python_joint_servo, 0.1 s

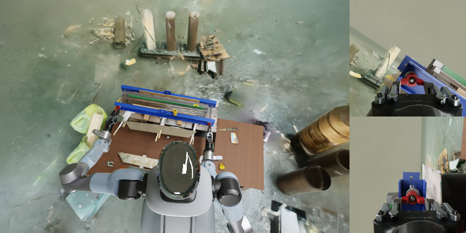R joints -87 72 13 110 103 25 -14, 455 -211 586, 100 -7 1, 1 -1 -100, 45. L joints 48 -20 20 -72 -115 -28 35, 575 485 589, 98 -21 0, -18 -83 53, 45. Camera -101 0 1794, 46 3 -88, 4 -100 -2
right.servo_j([-1.521, 1.255, 0.225, 1.923, 1.803, 0.440, -0.251])
right.gripper.move(0.045)
left.servo_j([0.841, -0.352, 0.352, -1.265, -2.010, -0.492, 0.619])
left.gripper.move(0.045)

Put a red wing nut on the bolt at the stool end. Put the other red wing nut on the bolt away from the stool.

right.servo_j([-1.536, 1.254, 0.224, 1.930, 1.802, 0.443, -0.259])
right.gripper.move(0.000)
left.servo_j([0.835, -0.358, 0.352, -1.259, -2.005, -0.488, 0.618])
left.gripper.move(0.000)
